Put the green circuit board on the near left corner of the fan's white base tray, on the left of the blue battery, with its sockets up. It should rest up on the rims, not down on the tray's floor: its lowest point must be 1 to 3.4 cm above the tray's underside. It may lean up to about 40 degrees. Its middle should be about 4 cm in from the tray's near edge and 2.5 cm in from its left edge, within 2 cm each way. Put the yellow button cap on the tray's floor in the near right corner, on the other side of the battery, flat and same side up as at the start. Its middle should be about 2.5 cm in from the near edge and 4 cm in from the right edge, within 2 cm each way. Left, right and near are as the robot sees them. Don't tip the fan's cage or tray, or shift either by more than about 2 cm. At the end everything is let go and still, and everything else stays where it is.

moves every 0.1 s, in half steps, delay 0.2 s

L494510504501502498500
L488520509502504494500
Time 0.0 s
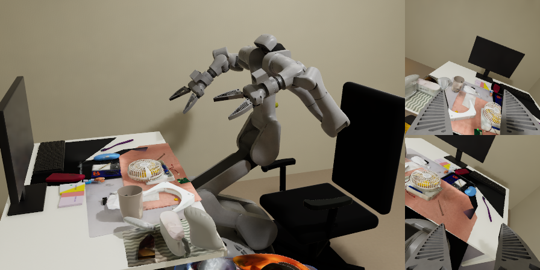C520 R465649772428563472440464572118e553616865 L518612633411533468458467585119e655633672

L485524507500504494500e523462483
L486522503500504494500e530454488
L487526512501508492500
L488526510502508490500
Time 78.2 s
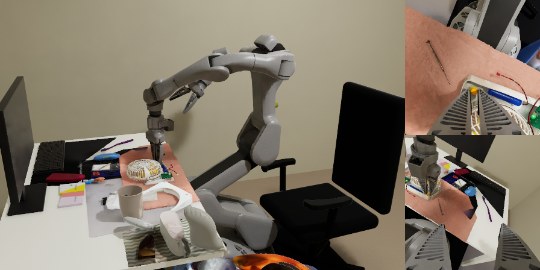C520 R465649772428563472440464572118e553616865 L446700696500600501565501424015e515572682

L502506494
L500504494
L500504494
L501504496
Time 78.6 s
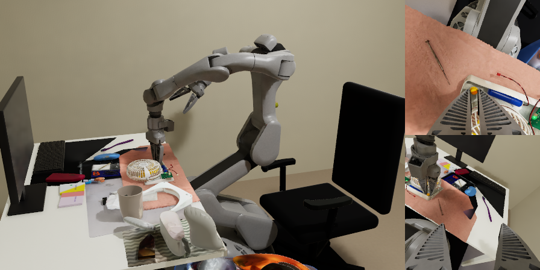C520 R465649772428563472440464572118e553616865 L446701695500600501565501424015e515572682

hold
hold
hold
L500500500500502500514
L500500500500502500507
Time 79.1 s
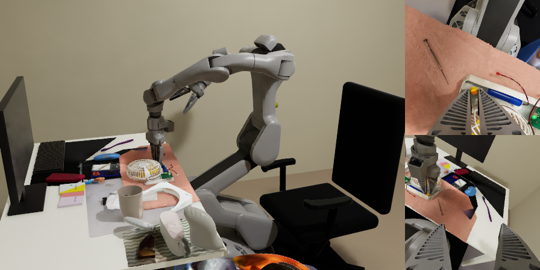C520 R465649772428563472440464572118e553616865 L446701695500600500565500424015e515572682

hold
hold
hold
hold
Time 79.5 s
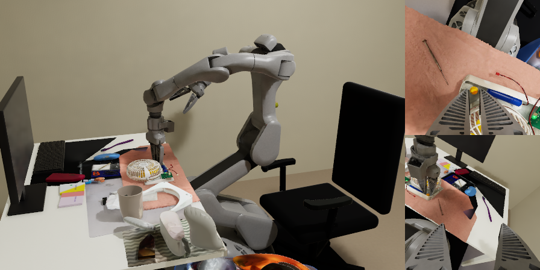C520 R465649772428563472440464572118e553616865 L446701695500600500564500423022e515572682

hold
L500492500
L500484500
L500468500
L497458501
L496440505
L498430506
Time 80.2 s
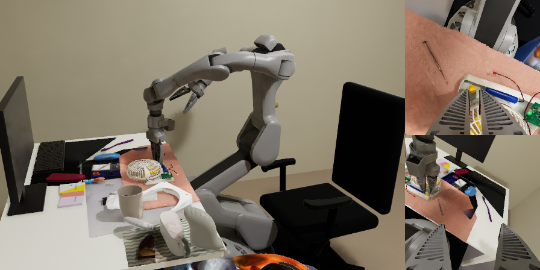C520 R465649772428563472440464572118e553616865 L446698694500600499564500423022e516569681

L502424505
L506424506
L508436507502498501521
L508446507502498501521
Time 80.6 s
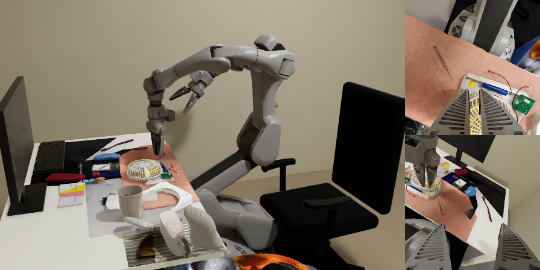C520 R465649772428563472440464572118e553616865 L447686695500600500563499423022e518561680

L504468506502498501511
L499484504
L499494504
L498496506
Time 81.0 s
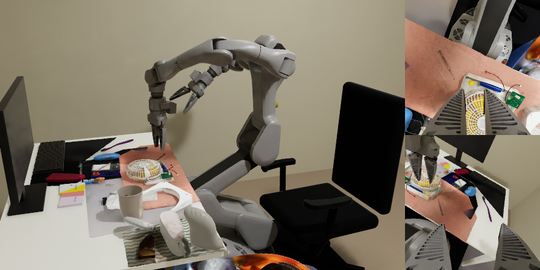C520 R465649772428563472440464572118e553616865 L449678695500600500564500423041e520554678

L498496506
L500496506
L501498504
hold
hold
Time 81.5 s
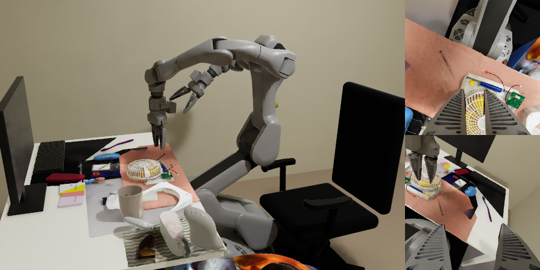C520 R465649772428563472440464572118e553616865 L449678696500600500564500423041e520554678

hold
hold
hold
hold
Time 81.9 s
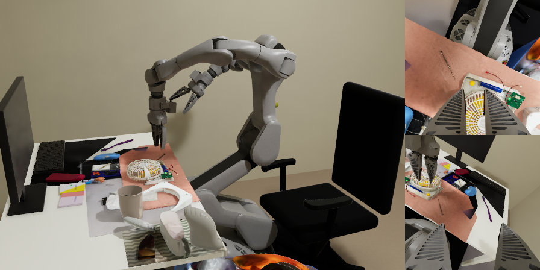C520 R465649772428563472440464572118e553616865 L449678696500600500564500423041e520554678

hold
hold
hold
hold
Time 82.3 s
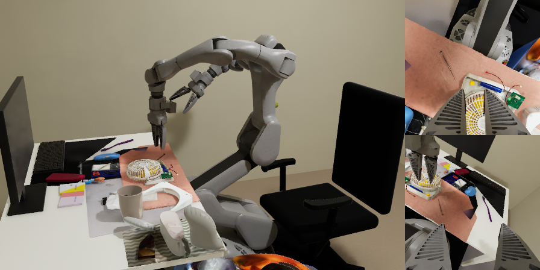C520 R465649772428563472440464572118e553616865 L449678696500600500564500423041e520554678

hold
hold
hold
hold
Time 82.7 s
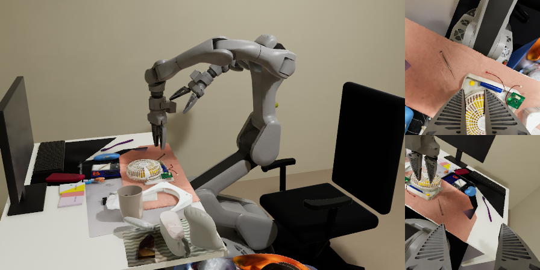C520 R465649772428563472440464572118e553616865 L449678696500600500564500423041e520554678

done
